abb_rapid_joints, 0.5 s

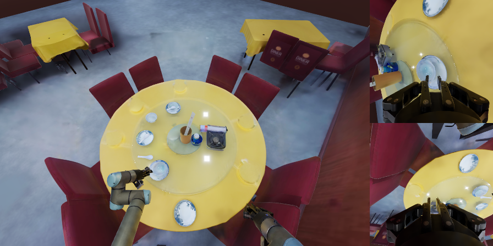R joints 45 -128 111 -95 -71 -41, 369 -303 407, 46 1 -89, -1 100 0, 19. L joints 94 -78 118 -152 -116 -41, 567 300 140, 35 -42 -84, -54 64 -55, 28. Camera 312 24 1224, 55 3 -83, 5 -100 0
T_ROB_R: MoveAbsJ [45.2,-127.6,111.5,-94.7,-70.8,-41.0], vmax, fine, tool0;
T_ROB_R: g_MoveTo 19.4;
T_ROB_L: MoveAbsJ [93.7,-77.7,117.9,-152.2,-116.4,-40.8], vmax, fine, tool0;
T_ROB_L: g_MoveTo 27.6;

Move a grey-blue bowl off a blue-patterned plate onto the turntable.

T_ROB_R: g_MoveTo 19.7;
T_ROB_L: MoveAbsJ [92.6,-74.8,119.2,-156.9,-116.0,-42.0], vmax, fine, tool0;
T_ROB_L: g_MoveTo 27.8;
